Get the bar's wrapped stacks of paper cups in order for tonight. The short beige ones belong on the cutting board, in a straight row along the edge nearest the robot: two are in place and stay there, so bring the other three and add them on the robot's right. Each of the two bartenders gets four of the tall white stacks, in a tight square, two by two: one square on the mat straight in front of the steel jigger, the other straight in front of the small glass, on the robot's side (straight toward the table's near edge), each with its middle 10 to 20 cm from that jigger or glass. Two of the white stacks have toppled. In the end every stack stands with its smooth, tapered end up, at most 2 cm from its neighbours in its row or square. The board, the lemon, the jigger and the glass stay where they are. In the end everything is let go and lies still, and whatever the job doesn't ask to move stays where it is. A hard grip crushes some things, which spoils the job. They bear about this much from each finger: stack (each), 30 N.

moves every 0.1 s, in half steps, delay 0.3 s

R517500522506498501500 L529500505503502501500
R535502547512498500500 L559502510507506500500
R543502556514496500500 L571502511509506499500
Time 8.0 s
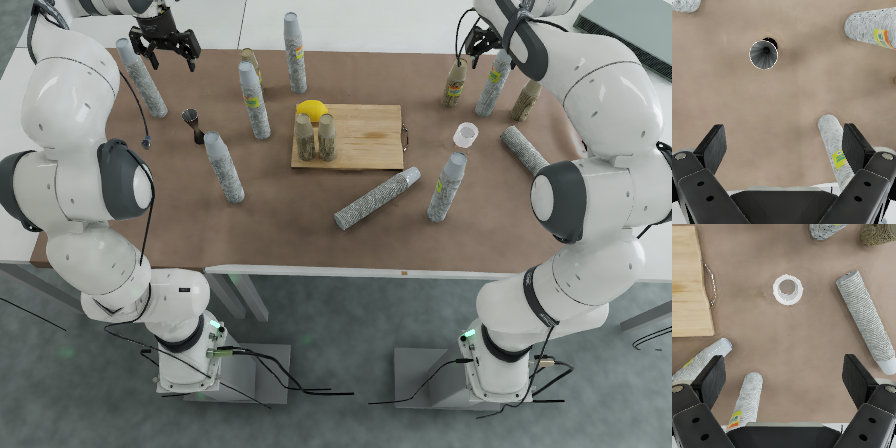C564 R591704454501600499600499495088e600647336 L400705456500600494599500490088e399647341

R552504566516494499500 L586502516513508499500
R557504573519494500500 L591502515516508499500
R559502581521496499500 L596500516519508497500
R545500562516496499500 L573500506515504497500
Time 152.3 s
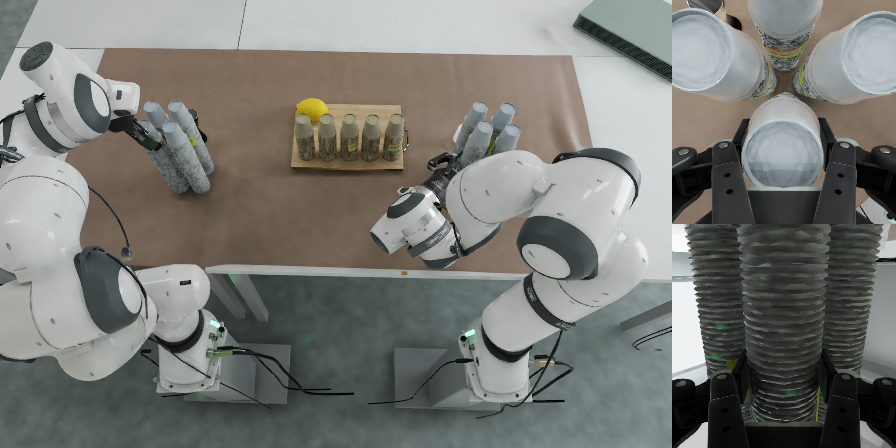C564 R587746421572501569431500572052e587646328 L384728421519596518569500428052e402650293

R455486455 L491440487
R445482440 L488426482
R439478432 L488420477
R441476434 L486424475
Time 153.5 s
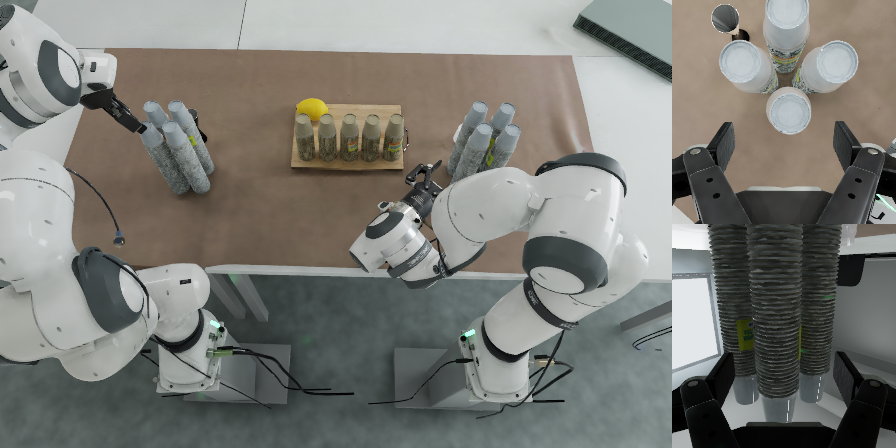C564 R573742409571500571429499571080e585646324 L382708420521596519568499427080e403651293

R483492466496506500500 L488480474
R484494468494506502500 L488482474
R487496473494506502500 L488488474
R491496475494506502500 L489492476
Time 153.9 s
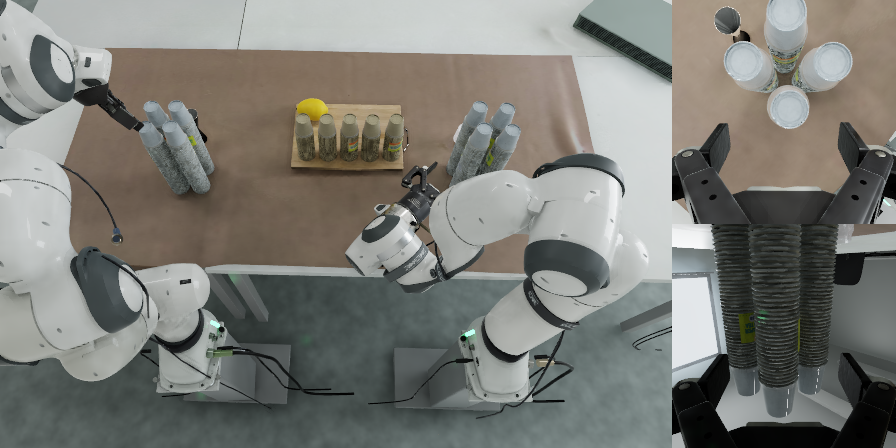C564 R570741407571499571429499571083e585646324 L381705420521596519568499427083e403651293

R495496477496508500500 L489498476
R495496477496508500500 L490498478
R495498477496506500500 L490500478
R495500477494506502500 L490500478
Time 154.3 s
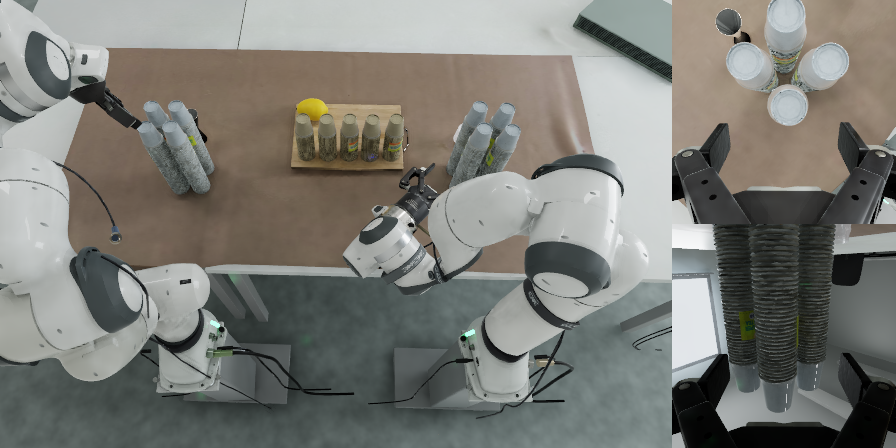C564 R569741406571500571429499571083e585646323 L381703419522596519568499427083e403651293

R495500482496504500500 L491500479
R497498488 L496500483
R500496496 L501502490
L506506494
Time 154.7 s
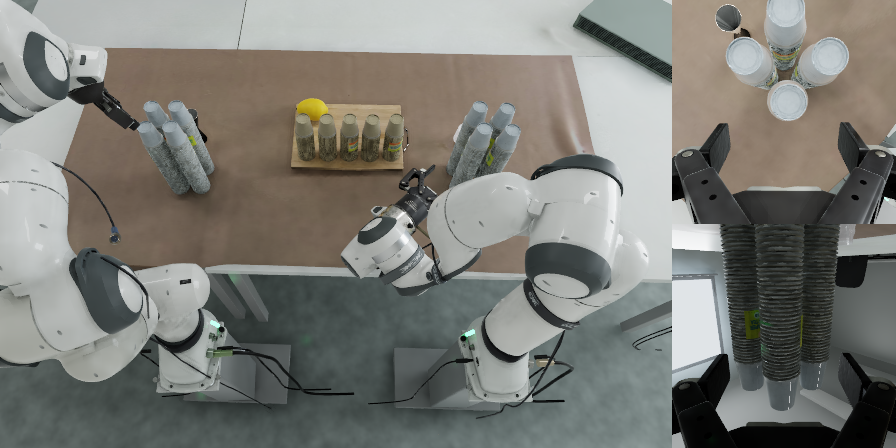C564 R569741404572501569431500572083e585646323 L380703418521596518568499427083e403651292

L506508498
R503498501 L506506501
L503504505
L502500506
